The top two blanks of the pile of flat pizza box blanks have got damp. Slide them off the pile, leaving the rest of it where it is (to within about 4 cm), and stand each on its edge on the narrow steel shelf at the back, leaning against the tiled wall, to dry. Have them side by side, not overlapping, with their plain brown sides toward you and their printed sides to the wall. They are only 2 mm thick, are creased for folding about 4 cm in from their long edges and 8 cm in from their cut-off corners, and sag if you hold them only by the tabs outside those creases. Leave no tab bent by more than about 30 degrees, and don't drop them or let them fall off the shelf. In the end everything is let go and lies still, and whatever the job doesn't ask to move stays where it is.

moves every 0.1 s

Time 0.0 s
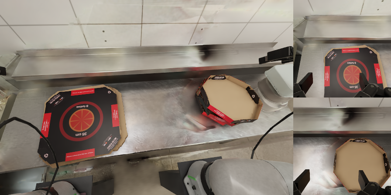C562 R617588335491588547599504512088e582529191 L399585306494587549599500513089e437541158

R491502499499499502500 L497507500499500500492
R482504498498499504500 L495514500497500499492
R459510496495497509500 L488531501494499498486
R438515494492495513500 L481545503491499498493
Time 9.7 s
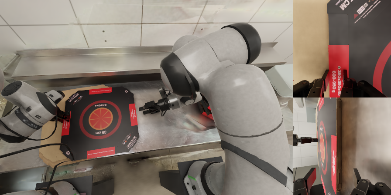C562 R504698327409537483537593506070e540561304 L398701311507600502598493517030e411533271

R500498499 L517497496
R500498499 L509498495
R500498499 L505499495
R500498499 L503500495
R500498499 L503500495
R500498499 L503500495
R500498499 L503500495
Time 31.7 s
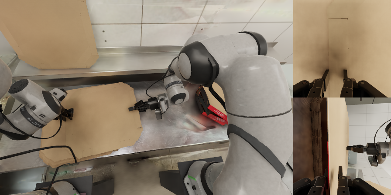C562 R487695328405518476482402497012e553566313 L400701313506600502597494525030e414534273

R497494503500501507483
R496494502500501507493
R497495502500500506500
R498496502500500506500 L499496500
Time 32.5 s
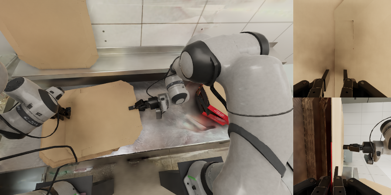C562 R487691329403513478487401499002e556566313 L396698314505600502597495525030e414531270

R518473505499500511498 L455468494499504499500
R524464500499502511498 L447469493499505499500
R529457495500505510498 L445471493500506499500
R528456489500507508498 L450475495500506498500
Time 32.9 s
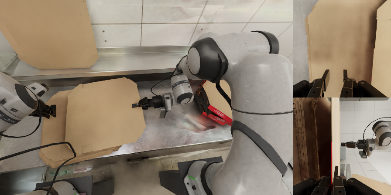C562 R492686330402506480494400501002e560565314 L383690313504600502597495523030e412527264

R525456484500508507498 L456479496499506498500
R517465485501505505498 L471487498499505498500
R509475489501503504498 L485493499499504499500
R504483493502501503498 L494498499499503499500
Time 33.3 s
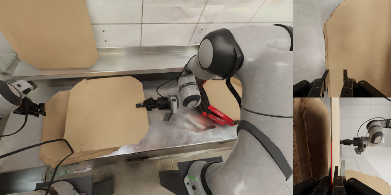C562 R498678327401502486498400502002e565559312 L372685313505600503598494521030e410525260

R501487496502500503498 L498500498499503499500
R501490498502500503498 L498500497499503499500
R501491498502500503498 L498500497499503499500
R501492498 L498500498
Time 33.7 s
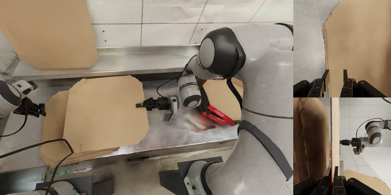C562 R498676326401501486499400501002e565558312 L372685313505600502598494519030e410525260

R502494499 L498500499
R502496499
R501497500
R500499499
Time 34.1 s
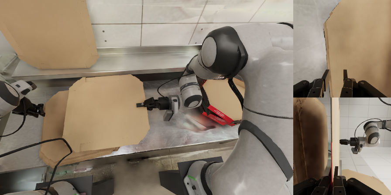C562 R498675326401500487500400500002e566557312 L372685312506600502598494518030e409525259

hold
hold
hold
hold
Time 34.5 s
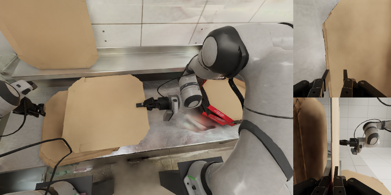C562 R498674326401499487501400500002e566557312 L372685313506600502598494518030e409525259

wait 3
R503493502504500500498
R505485504508500501498
R511464508518500502498
R516445511526500503498
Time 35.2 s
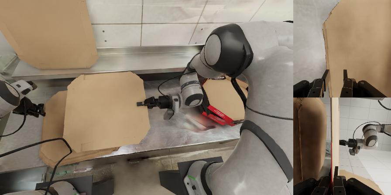C562 R499670327401499486502401489002e568554310 L372685312506600502598494518030e409525259

R523430517532501504498
R528422521535501504498
R534423528535501505498
R538428534534501505498
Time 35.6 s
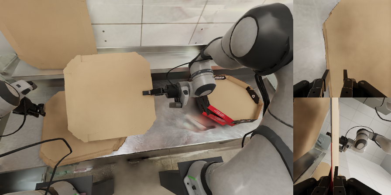C562 R507650335401500486507410456002e573540301 L372685312506600502598494518030e409525259

R541435540532501505498
R542441543532500505498
R542445548531500505498
R541447551531499505498
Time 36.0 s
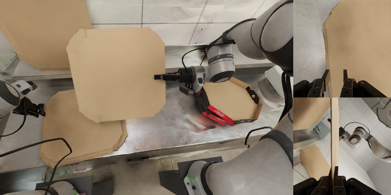C562 R520632348401500487509430429002e580532293 L372685312506600502598494518030e409525259

R539452556530498504498
R537457560529498504498
R535464566528498504498
R533470570526497504498
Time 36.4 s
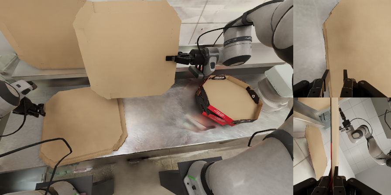C562 R532617365401501488510456411002e584532292 L372685312506600502598494518030e409525259

R532478574524496504498
R531484577523496505498
R524493581519496505498
R517500585515496505498
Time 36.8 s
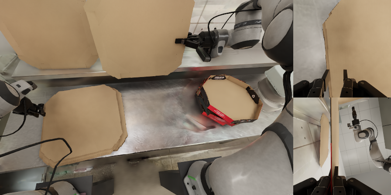C562 R543609385401503488511477403002e588540300 L372685312506600502598494518030e409525259

R507509586509496505498
R499516585505496504498
R495522569501496504498
R494524555499496504498
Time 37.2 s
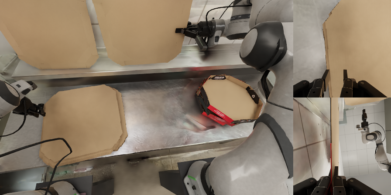C562 R545613406401504488512485402002e592556311 L372685312506600502598494518030e409525259

R494524537498496504498
R495522524498497504498
R495517515498497504498
R495513511498498503498
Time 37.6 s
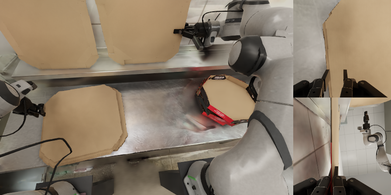C562 R545619412401502486514486402002e593568316 L372685312506600502598494518030e409525259

R494509508497498502498
R493506507497499502498
R493504505497499502498
R493503504497499502498
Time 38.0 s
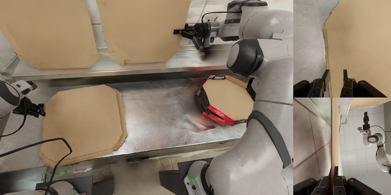C562 R545619413401502486514486402002e594570316 L372685312506600502598494518030e409525259

R493503504497499503498
R493504504497499503498
R493503504498499503498
R494502503
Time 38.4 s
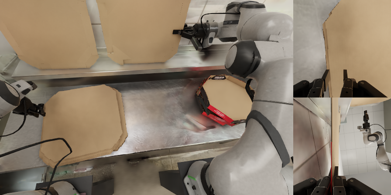C562 R544620414401500485515484402002e594573317 L372685312506600502598494518030e409525259

R496501502
R498499501
hold
hold
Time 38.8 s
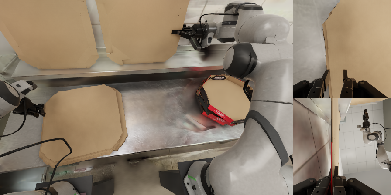C562 R543621414401499485515484402002e594575318 L372685312506600502598494518030e409525259

hold
hold
hold
R500500499499500499540
R500500499499500499540
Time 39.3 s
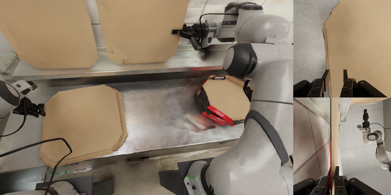C562 R543620414401499484515484403011e594575318 L372685312506600502598494518030e409525259

R500500499500500499540
R500500499500500499540
R500500499500500499540
R500500499500500499540
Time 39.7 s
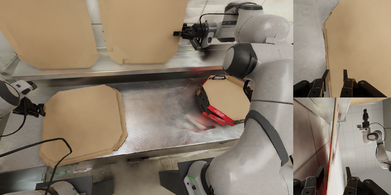C562 R543620414401499484516484403048e594575318 L372685312506600502598494518030e409525259

R500500499500500499540
R500500499500500499535
R500500499500500500526
R500501499500500500517
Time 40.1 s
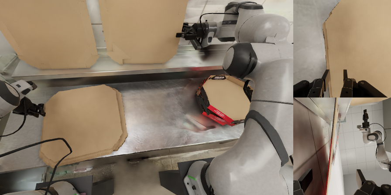C562 R543620414401500484515484403085e593575318 L372685312506600502598494518030e409525259

R500501499500500500507
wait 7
R510500501
R520500502
R540500505
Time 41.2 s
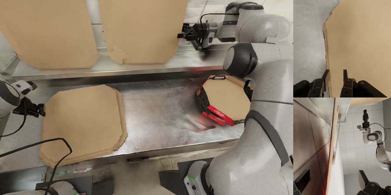C562 R545620414401500485515484402088e595575318 L372685312506600502598494518030e409525259

R557499507
R565498495
R567499482
R553493460
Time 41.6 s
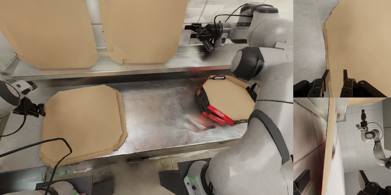C562 R561618413401499486514483402088e602577316 L372685312506600502598494518030e409525259

R538484443
R520479442
R509475444
R500480461
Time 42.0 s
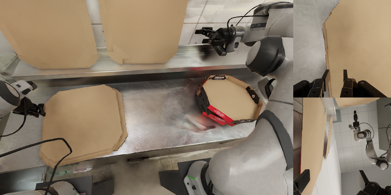C562 R572613397401500484516483403088e605564311 L372685312506600502598494518030e409525259

R496488475
R495497486
R495504493
R496507496
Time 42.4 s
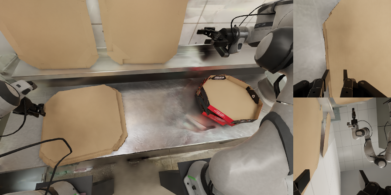C562 R572610392401498484516483403088e603557308 L372685312506600502598494518030e409525259

R497506500
R499503502
R501501504
R501500504
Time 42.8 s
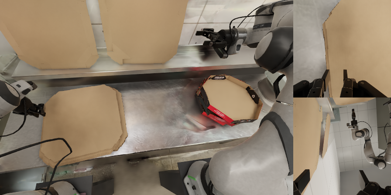C562 R571612392401499484516484403088e603557308 L372685312506600502598494518030e409525259

R501500503
R501500502
hold
hold
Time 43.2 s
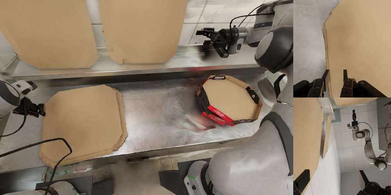C562 R571611392401500485515484402088e603556308 L372685312506600502598494518030e409525259

hold
hold
hold
hold
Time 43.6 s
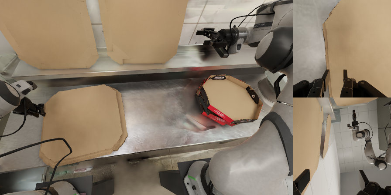C562 R571611392401500485515484402088e603556308 L372685312506600502598494518030e409525259

hold
hold
hold
hold
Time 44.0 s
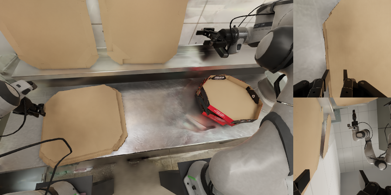C562 R571611392401500485515484402088e603556308 L372685312506600502598494518030e409525259

hold
hold
hold
hold
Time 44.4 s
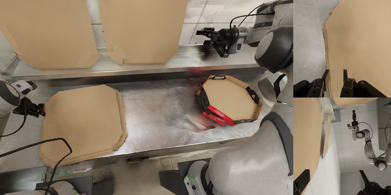C562 R571611392401500485515484402088e603556308 L372685312506600502598494518030e409525259

done
